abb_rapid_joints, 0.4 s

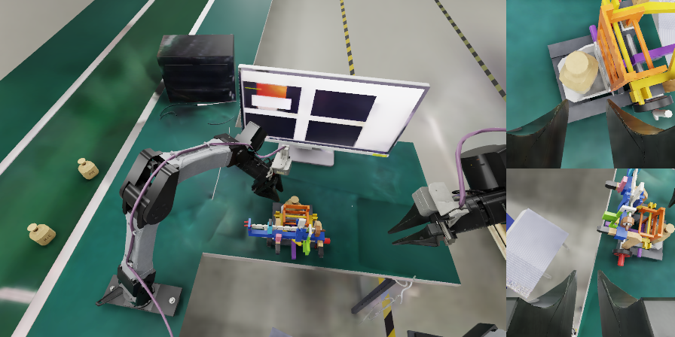R joints 39 75 92 -71 -50 -54, 142 -161 335, -19 83 -53, 95 28 10, 20. L joints -30 116 90 -35 54 53, 334 83 129, -17 -84 -52, -98 17 4, 37. Camera -141 80 869, 60 11 -79, 18 -98 0
T_ROB_R: MoveAbsJ [39.1,75.3,91.9,-71.4,-49.7,-54.1], vmax, fine, tool0;
T_ROB_R: g_MoveTo 19.9;
T_ROB_L: MoveAbsJ [-30.3,116.4,89.7,-35.0,53.8,53.4], vmax, fine, tool0;
T_ROB_L: g_MoveTo 36.6;

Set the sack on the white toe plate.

T_ROB_R: g_MoveTo 19.4;
T_ROB_L: MoveAbsJ [-30.6,103.0,90.5,-46.9,53.6,57.6], vmax, fine, tool0;
T_ROB_L: g_MoveTo 36.1;
